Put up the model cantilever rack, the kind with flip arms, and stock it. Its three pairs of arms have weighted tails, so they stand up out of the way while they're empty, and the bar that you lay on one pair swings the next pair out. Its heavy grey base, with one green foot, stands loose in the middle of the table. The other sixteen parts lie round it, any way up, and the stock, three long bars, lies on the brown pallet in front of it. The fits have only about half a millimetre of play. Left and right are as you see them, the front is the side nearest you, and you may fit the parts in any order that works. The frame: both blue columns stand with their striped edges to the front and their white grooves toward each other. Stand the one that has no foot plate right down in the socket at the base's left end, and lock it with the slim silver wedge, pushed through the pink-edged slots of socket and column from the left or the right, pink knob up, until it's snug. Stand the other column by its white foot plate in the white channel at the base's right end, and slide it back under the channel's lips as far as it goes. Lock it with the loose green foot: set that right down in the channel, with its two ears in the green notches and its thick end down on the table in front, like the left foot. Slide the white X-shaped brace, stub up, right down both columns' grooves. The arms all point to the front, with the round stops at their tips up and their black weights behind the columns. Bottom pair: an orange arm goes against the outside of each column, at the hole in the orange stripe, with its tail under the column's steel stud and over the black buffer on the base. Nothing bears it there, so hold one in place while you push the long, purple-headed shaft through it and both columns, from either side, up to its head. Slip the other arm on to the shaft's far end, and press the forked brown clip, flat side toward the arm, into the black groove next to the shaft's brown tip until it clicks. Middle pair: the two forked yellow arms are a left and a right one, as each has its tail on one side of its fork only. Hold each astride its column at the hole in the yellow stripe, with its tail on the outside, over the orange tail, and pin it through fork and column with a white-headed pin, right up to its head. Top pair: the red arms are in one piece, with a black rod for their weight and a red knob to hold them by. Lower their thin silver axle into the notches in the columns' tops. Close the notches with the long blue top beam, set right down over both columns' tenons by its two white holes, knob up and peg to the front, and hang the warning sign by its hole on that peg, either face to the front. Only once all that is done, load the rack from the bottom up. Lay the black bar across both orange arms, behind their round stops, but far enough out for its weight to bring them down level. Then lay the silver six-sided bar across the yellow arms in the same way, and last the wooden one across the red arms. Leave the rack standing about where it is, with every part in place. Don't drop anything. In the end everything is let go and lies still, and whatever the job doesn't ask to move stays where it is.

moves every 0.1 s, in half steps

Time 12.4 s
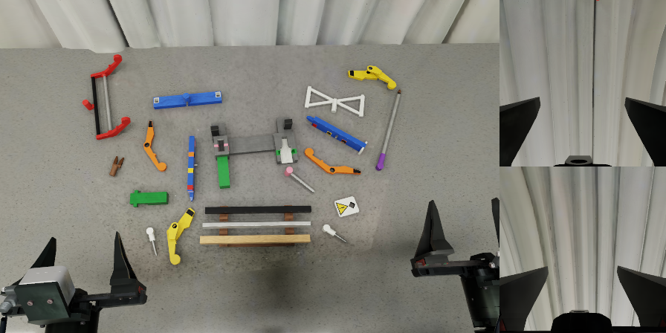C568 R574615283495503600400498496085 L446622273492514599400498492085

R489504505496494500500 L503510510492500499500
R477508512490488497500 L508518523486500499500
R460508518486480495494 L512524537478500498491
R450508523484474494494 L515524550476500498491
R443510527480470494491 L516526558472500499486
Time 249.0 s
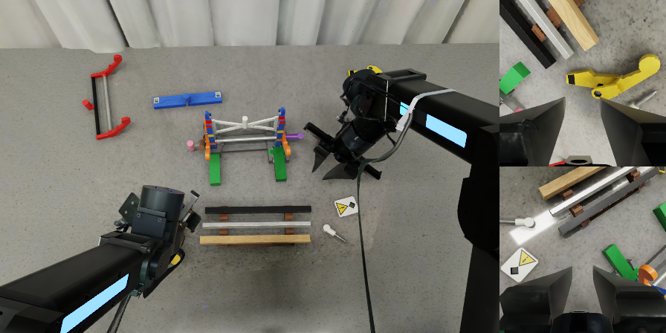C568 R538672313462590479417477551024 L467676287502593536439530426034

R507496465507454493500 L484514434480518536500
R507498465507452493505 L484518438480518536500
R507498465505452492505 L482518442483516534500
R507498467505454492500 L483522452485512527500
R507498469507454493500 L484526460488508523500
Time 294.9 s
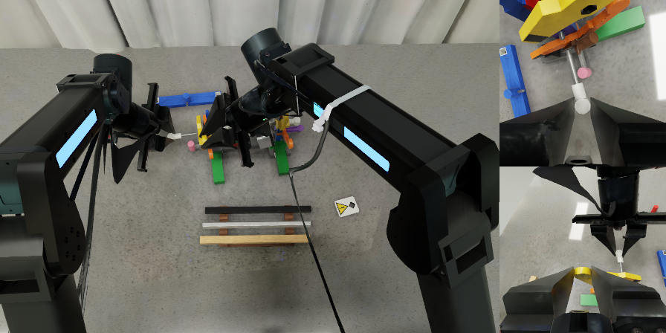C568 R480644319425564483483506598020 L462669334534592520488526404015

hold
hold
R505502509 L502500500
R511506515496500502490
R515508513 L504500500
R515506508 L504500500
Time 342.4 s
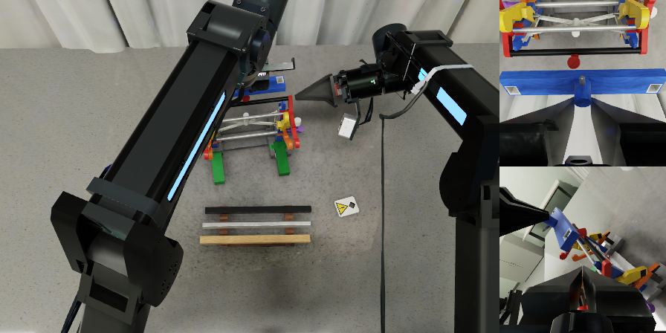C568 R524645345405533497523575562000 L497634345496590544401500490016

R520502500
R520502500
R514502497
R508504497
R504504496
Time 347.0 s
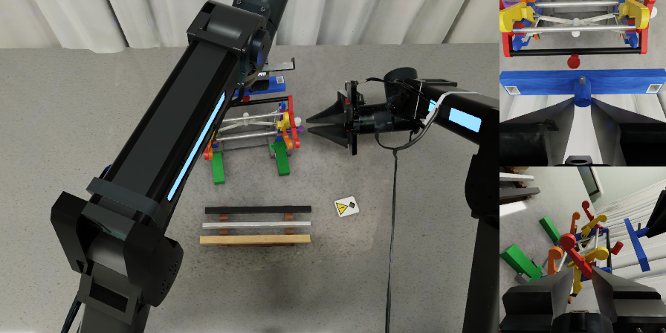C568 R531656334403523501479410539021 L497634345496590544401500490016

R496500496550488505500
R496500498550488505500
R496498500552486505500
R492502497548486505500
R491502493546488506500
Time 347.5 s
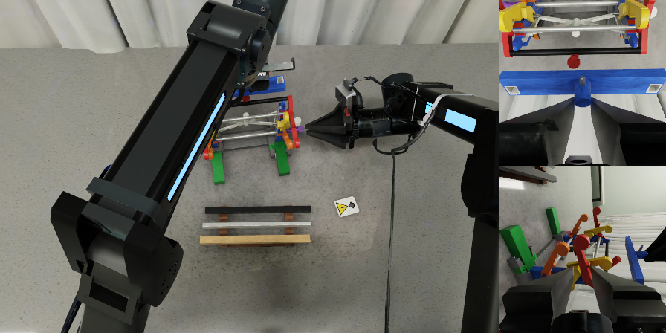C568 R531658333402522500478403506021 L497634345496589544401500490016

R486500495540490506500
R484498500534492505500
R485494505524494504500
R492492503516496504500
R496492504510498503500
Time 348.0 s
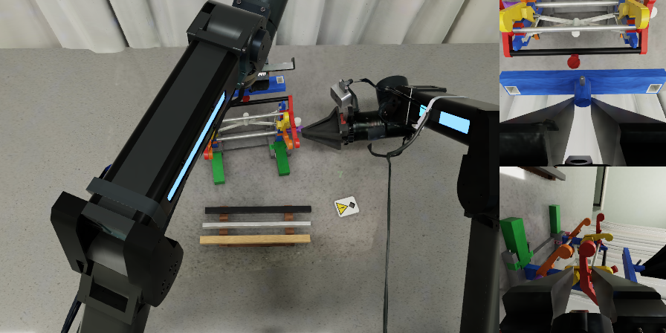C568 R529659332402521499479403491021 L497634345496589544401500490016

R496494504508500505500
R496494504506500505500
R497490506508498503500
R498490504506498503500
R498496498
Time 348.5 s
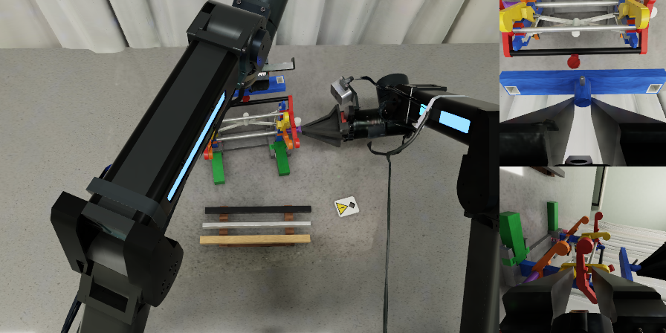C568 R528658333402520499480403487021 L497634345496589544401500490016

hold
hold
hold
R492502499
R486504501
R482502502
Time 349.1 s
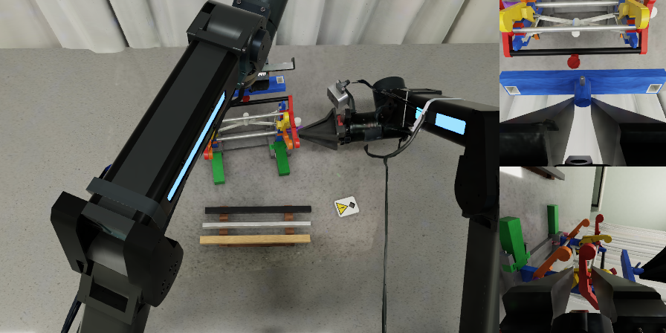C568 R527660331402519498481403488021 L497634345496589544401500490016

R483498504
R485496505
R485494507
R491488505490504499500
R495484506478506500500
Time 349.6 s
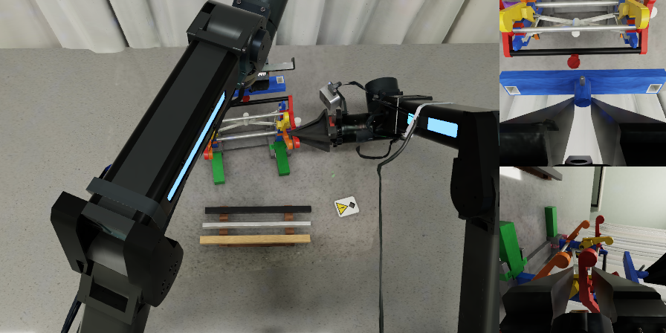C568 R523660331402519498481402493021 L497634345496589544401500490016

R501480506468508499500
R502478504464508498500
R502476504462508500500
R501476506460510500500
R499476506458510500500
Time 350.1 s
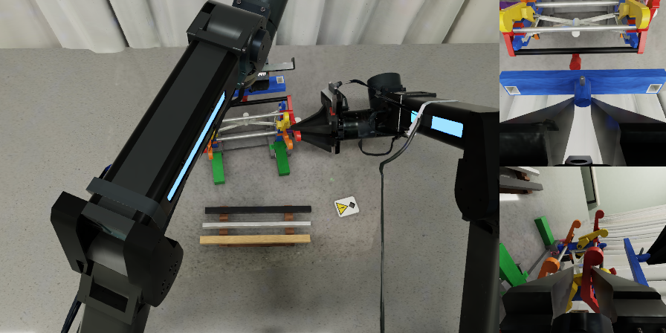C568 R523657332402519498482405523021 L497634345496589544401500490016

R499476508458510500500
R501482506474506499500
R502490504488502499500
R502492502
R500496502
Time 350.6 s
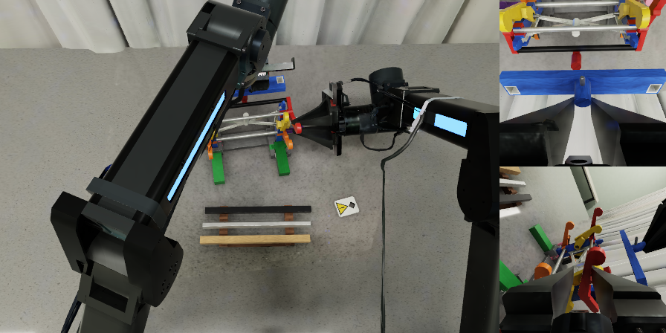C568 R523654333402518498482409538021 L497634345496589544401500490016

hold
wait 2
R500494504486504499500
R499488506470508499500
R499486508468508499500
R499486510472506499500
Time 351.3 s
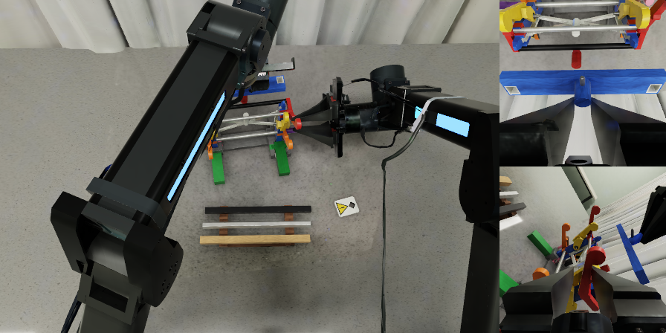C568 R523652334402518499484416552021 L497634345496589544401500490016

R499490508472506499500
R498492504472506499500
R497492506472506499500
R499488508474504499500
R499488508474504499500
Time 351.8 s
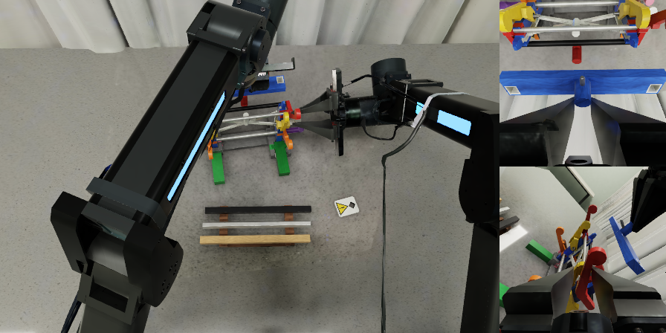C568 R523650336402518500486427567021 L497634345496589544401500490016

R499494506472506501500
R500498504470506501500
R499496508474506499500
R499494508474504499500
R497496506474504499500
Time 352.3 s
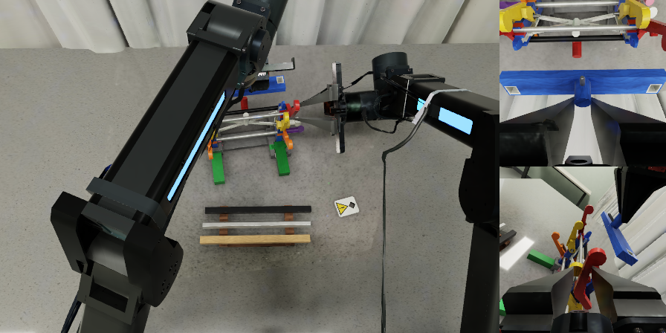C568 R523648337402518500489441580021 L497634345496589544401500490016

R497498506468506501500
R497500508462508500500
R507500507476504502500
R518500504488502501500
R516504498494500499500
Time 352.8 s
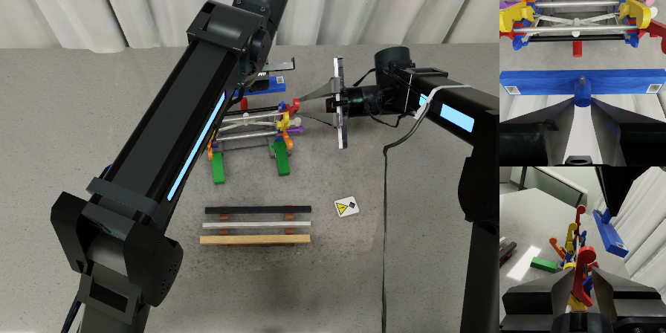C568 R523647340402518501493456589021 L497634345496589544401500490016

R517504496
R515504495
R518504498
R518504498
R517504496
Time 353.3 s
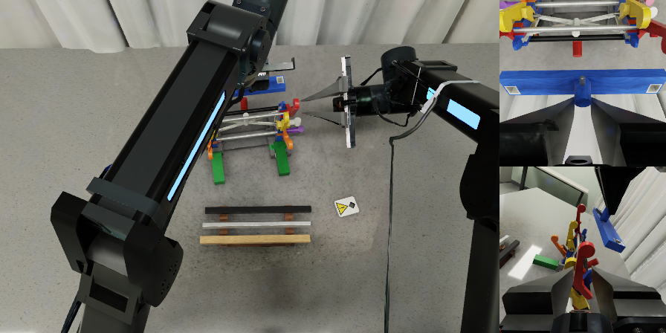C568 R527646340402518500492456590021 L497634345496589544401500490016

R515504495
R511504495
R504504496
R502504498
R502504498
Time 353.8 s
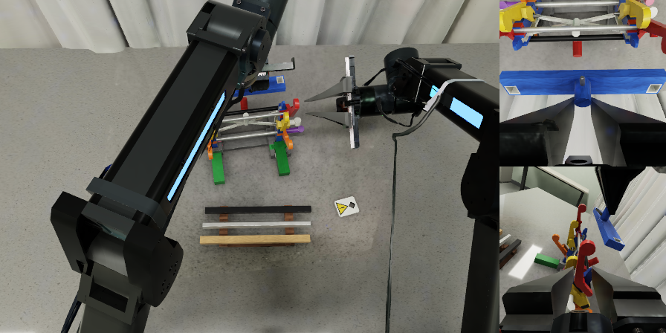C568 R529646339402518500492456590021 L497634345496589544401500490016

R502504498
R502504498
R500504498
hold
hold
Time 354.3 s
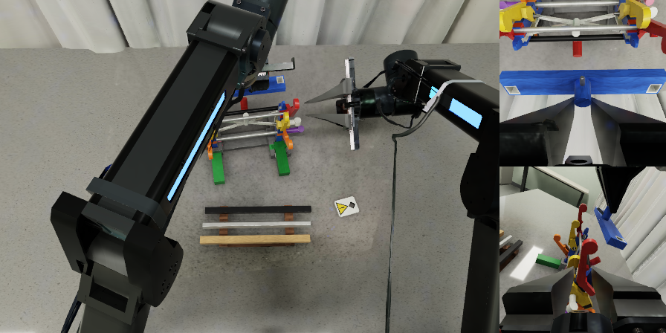C568 R529647339402518500492458590021 L497634345496589544401500490016

hold
hold
R509512491497500492500 L508504497
R518524480495500485500 L518510496498500500490
R532540463491500473510 L521514494498498502490
R539546456491500465510 L519520492
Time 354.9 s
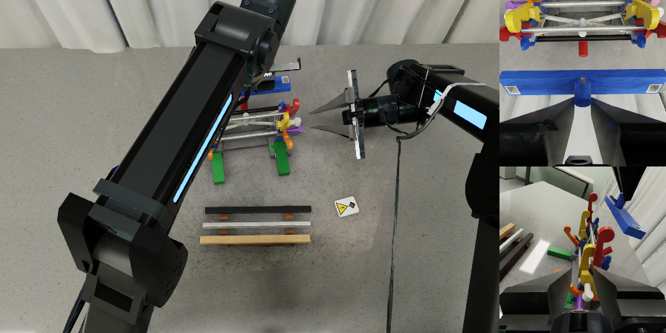C568 R533652334404527499489464592028 L500634344496589545401501490016

R529528469497500472506 L509524493
R529532469497500472509 L503524494
R534540461495500467509 L501526494
R536536465495500469505 L503518492
R538538465495500467509 L506508497
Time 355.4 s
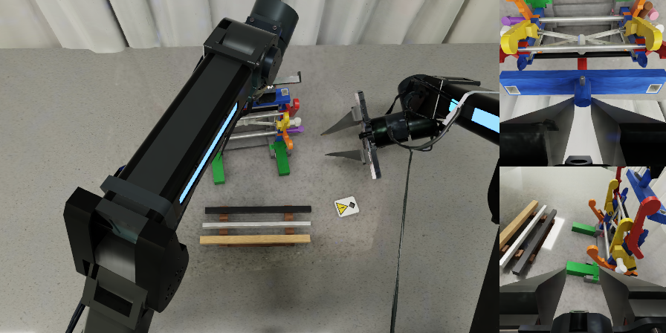C568 R540661325412547497482473594041 L500640342494590543401499489016

R540542460493500465509 L506508497
R536536465495500469505 L504512496
R538538465495500467506 L502512496
R542542462493500465506 L502510496
R537536467493500469500 L504508498
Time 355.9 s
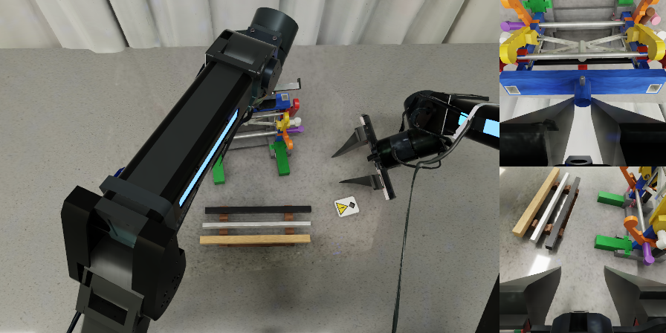C568 R547670315425566493476483596052 L500643341495590543401499489016

R537536467493500469500 L504502500
R538534465495500469500
R537534467495500469500
R528522481496502478500
R524516484498502482500
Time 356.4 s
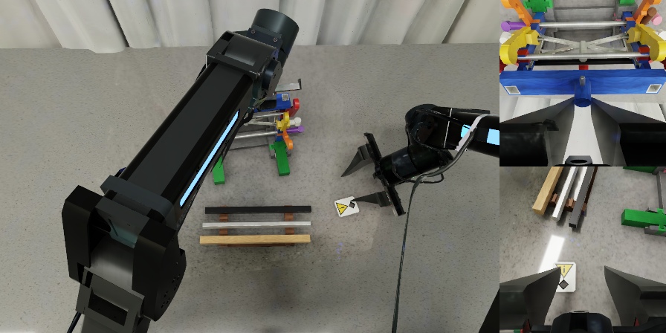C568 R554678308438578489474493596052 L501643341495590543401499489016

R522514484498500482500
R521514486498500482500
R519512490498500484500
R515508489497500488500
R515508489499500488500
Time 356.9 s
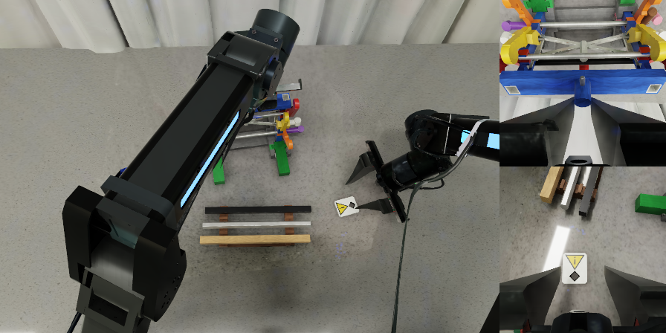C568 R557681305445582488474497597052 L501643341495590543401499489016

R515508489499500488500
R515508491499500488500
R513504493499500490500
R510500497499500492500
R508498499501500494500
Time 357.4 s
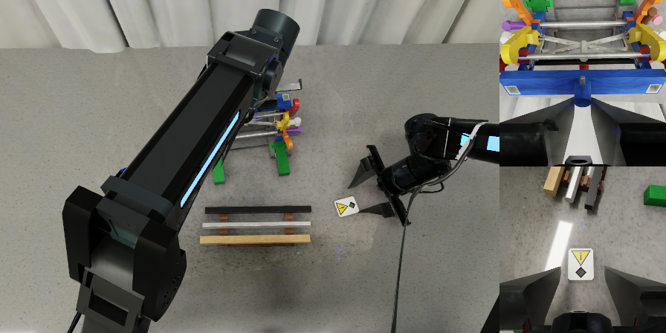C568 R558683303448584487474499597052 L501643341495590544401499489016

R506498499501500494500
R506498499
R506498501
R504498498
hold
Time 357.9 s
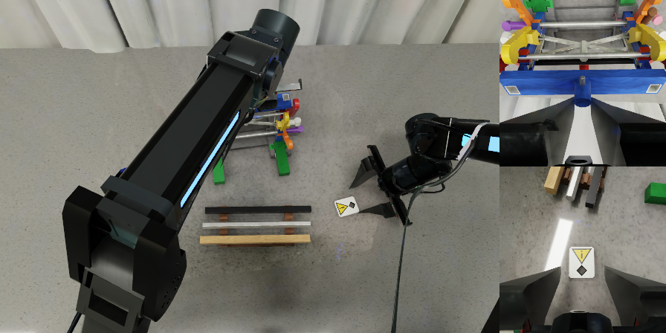C568 R559682303450585487474499597052 L501643341495590544401499489016

hold
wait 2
L498508502498498500490
L496514504
L496512502
L496516502
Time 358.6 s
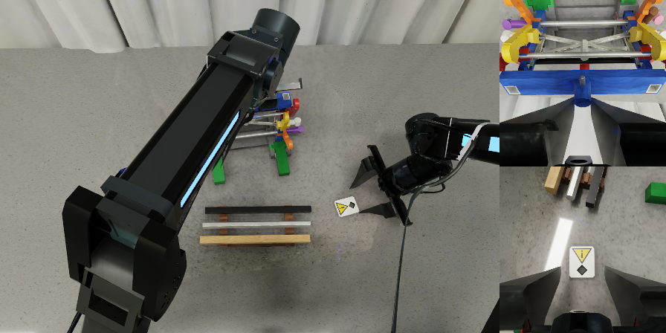C568 R559682303450586487474499597052 L501643341495590544401500489016

L496520502
L496520502
L496520502
L496520500
L496520502
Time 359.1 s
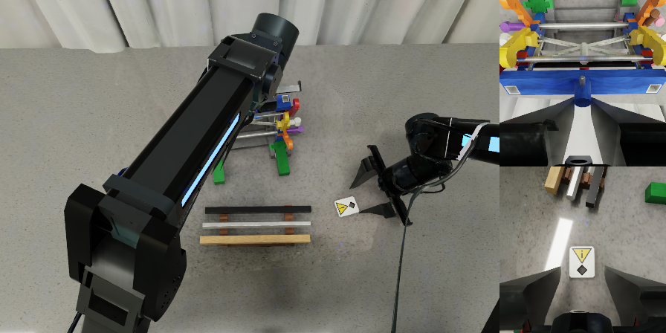C568 R559682303450586487474499597052 L501645341495590544401500488016

L496520502
L498520502
L496518502
L496516500
L496514500
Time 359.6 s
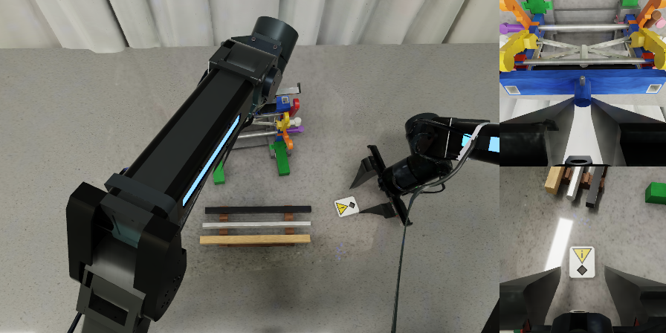C568 R559682303450586487474499597052 L501646341495590544401500488016

L498512500
L498512502
L496512502
L498508502
hold
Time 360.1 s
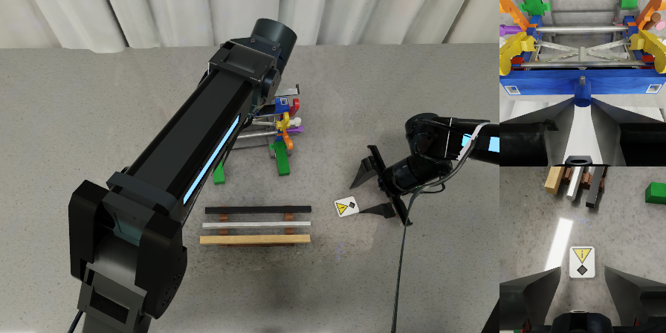C568 R559682303450586487474499597052 L500647341494590543401499488016

hold
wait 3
L500504498
L502508498
L502510498
L502512498
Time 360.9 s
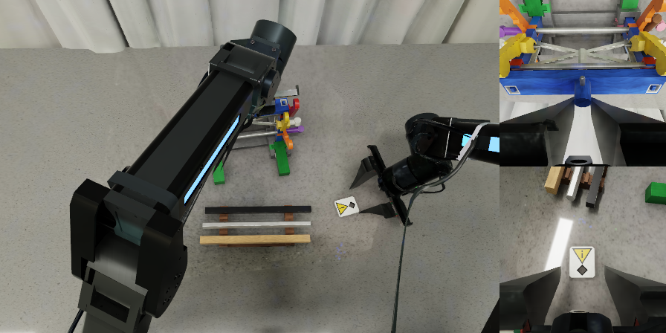C568 R559682303450586487474499597052 L500648341494590543401499488016

L502514498
L504514498
L504510498
L502506496
L502506496
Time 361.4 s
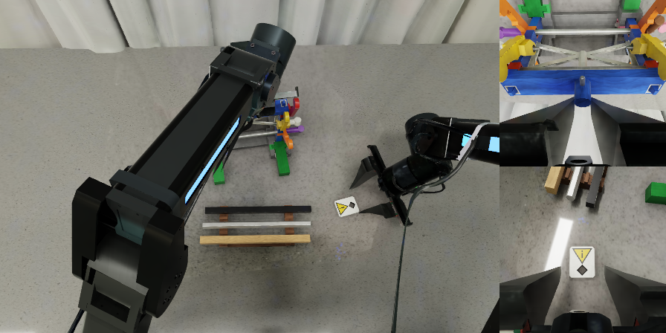C568 R559682303450586487474499597052 L500650342495590543401500488016

L502506496
L502506496
L502506496
L502506496
L502504496
L502504496
L500506496
L500504496
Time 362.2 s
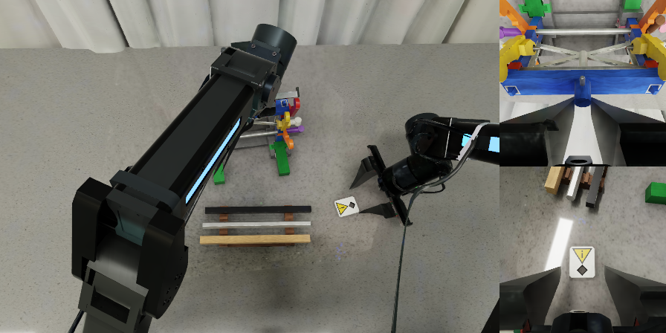C568 R559682303450586487474499597053 L501650341495590544401500488016

L500504496
L500504498
L500504498
L500504498
L500504498
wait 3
L502502496
L507500495
L509502493
L509502491
L511502489
L513502487
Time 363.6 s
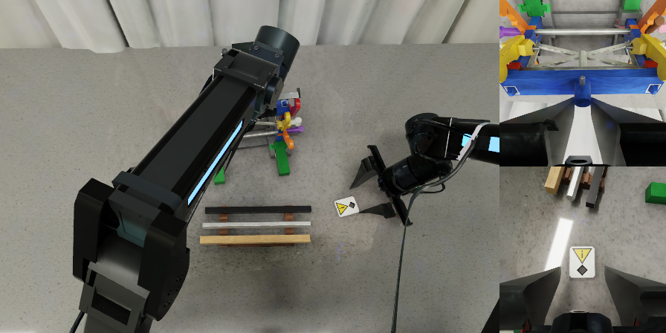C568 R559682303450586487474499597053 L501650341493589545401499486016

L518502484
L520502482
L522504480496504498490
L524504478494506495490
L524504478494506495490
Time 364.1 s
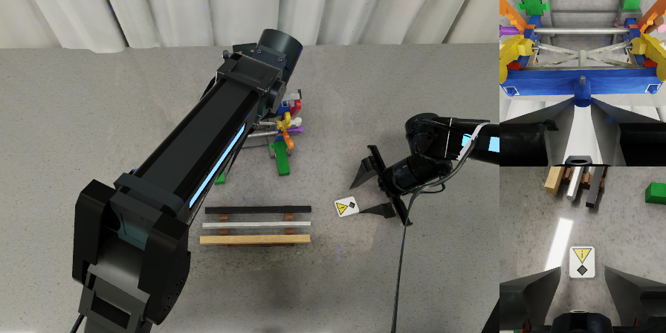C568 R559682303450586487474499597053 L501650341491588546401498485016

L524504478494506495490
L524504478492506495490
L524504480492506495490
L524504478492506495490
L524504478492506495490
L522504480492506495490
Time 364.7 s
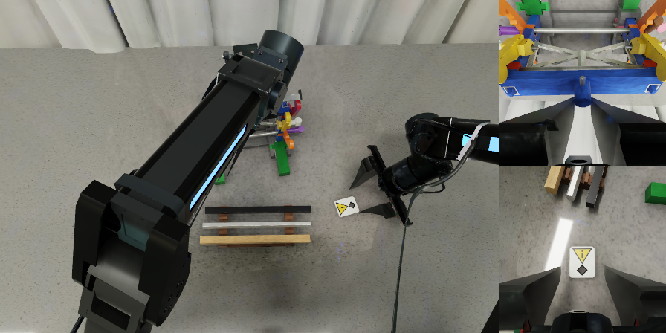C568 R559682303450586487474499597053 L501649341491588546401498485016

L522504482493506493490
L522504482493508493490
L522504482493508493490
L522504482493508493490
L522504482493506493490
L522504482493506493490
L522504482493508493490
L522504482493508493490
L522504482493506493490
L524504480493508493490
L526504478493508493490
L528504477493506493490
L531502475493506493490
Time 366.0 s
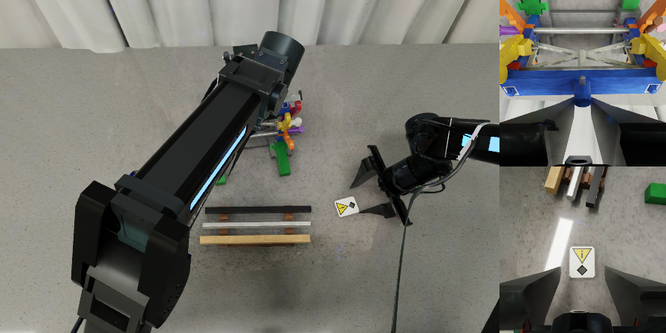C568 R559682303450586487474499597053 L501649340490588547401498484016

L533502473493508493490
L533502473491508493490
L533502475491508493490
L533502475493510493490
L530502479493508493490
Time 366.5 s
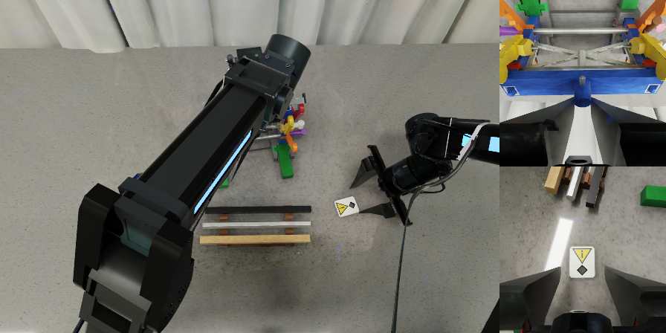C568 R559682303450586487474499597053 L502649338490588546401497484016

L528502481493508493490
L528502483493508493490
L526502484493508493490
L526502484495508491490
L526502484495508491490
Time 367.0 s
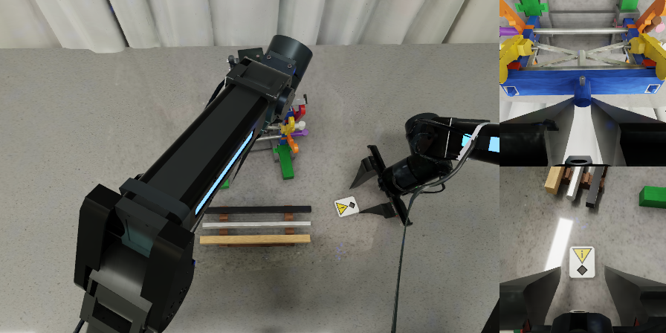C568 R559682303450586487474499597053 L503649338490588546401497484016

L523502486495508491490
L523502486495508493490
L523502486493508493490
L523502486493508493490
L523502486495508493490
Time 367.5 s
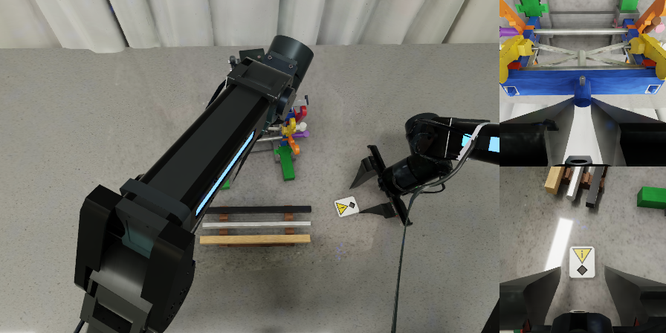C568 R559682303450586487474499597053 L504649337491589545401497485016

L519502490497506494490
L515502493497504494490
L513502495497504494490
L513502495497504494490
L513502495497504494490
L513502495497504494490
L513502495497504494490
L513502495497504494490
L513502495497504494490
L513502495497504494490
L513502495497504494490
L513502495497504494490
L508502499497504494490
L504504502497504494490
L499504506497504494490
L495504510497504494490
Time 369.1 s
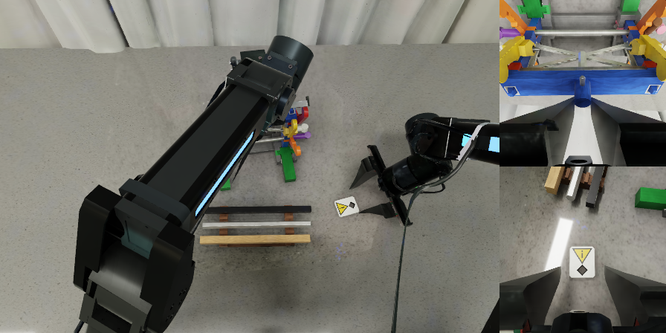C568 R559682303450586487474499597053 L504650337493590544401498486016

L493504511496504496490
L495504512
L495502510
L495502510
L495502510
L495502510
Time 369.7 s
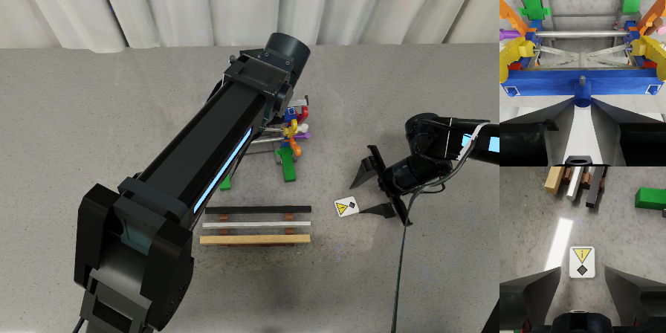C568 R559682303450586487474499597053 L504650337494590542401499488016

L495502510
L495502508
L495502508
L495502508
L495502506
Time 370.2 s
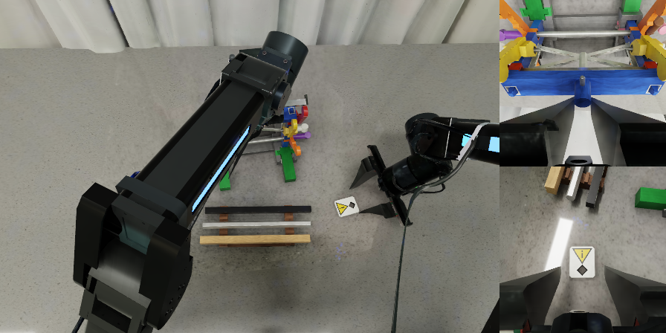C568 R559682303450586487474499597053 L504650337495591542401500489016

L495502506
L495502506
L495502506
L495502506
L495502506
L495502506
L495502506
L495502506
L498502502500500500490
L502500500
L502500500498500500514
L500502500498500500514
L498502500500500500511
L487484513510496505500
L486474521513494507500
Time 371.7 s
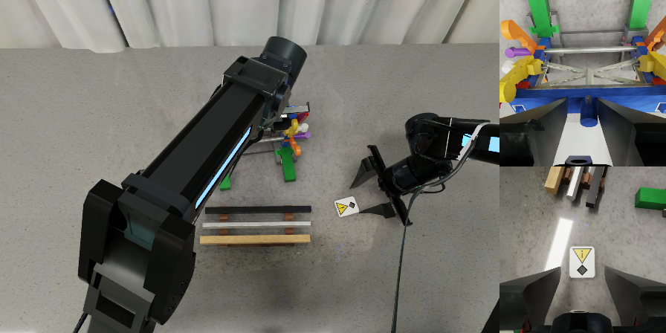C568 R559682303450586487474499597053 L506653335500593536400503492029

L484476521513494507500
L484476519511494507500
L486478519512494505500
L487480515510494505500
L489486511506496503500
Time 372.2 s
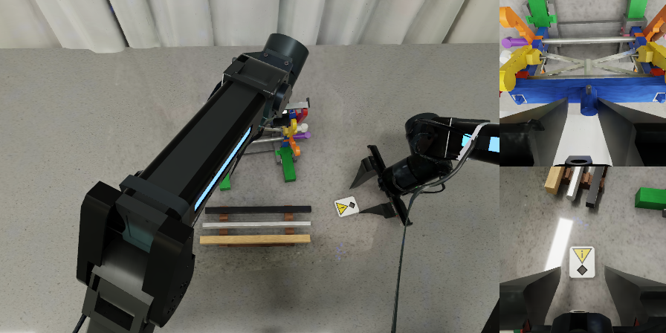C568 R559682303450586487474499597053 L506651337497592540400501491029

L491496505
L494498501
L494498501
L494500501
L496500502
hold
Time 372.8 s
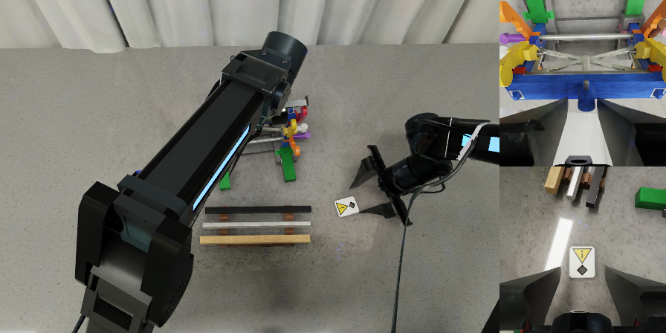C568 R559682303450586487474499597053 L505650337497591541400501490029

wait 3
L501486490
L504470484
L490470477500500498500
L477484470
L460500462497504492493
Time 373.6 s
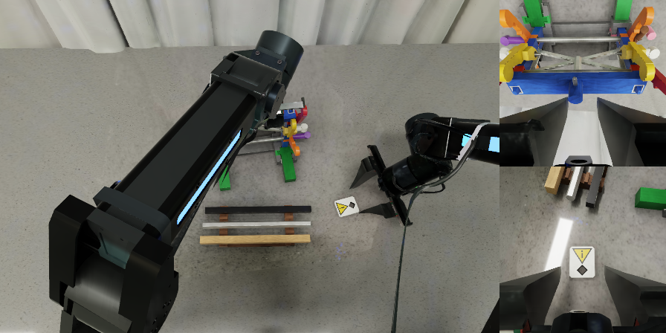C568 R559682303450586487474499597053 L501646332497592540401501489028

L452506455497508488493
L461502464499508486500
L465510468500510482493
L459522464498510476493
L463522470498510478500
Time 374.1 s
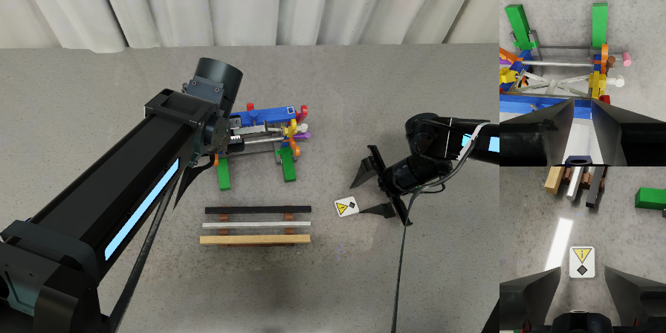C568 R559682303450586487474499597053 L488649321510593536401514492017

L467530485502510476493
L467540493503510474493
L462546496502508476500
L467546507504508476500
L472554515506510477500
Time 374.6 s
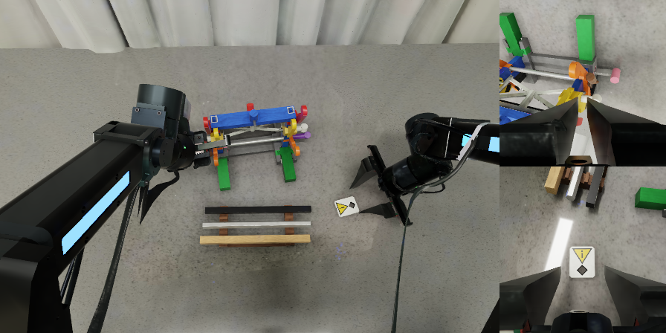C568 R559682303450586487474499597053 L478659320527589537405531494009

L468562517504510476500
L485540509504508484500
L488538515503508486492
L486548523504512482492
L469562525502510480500
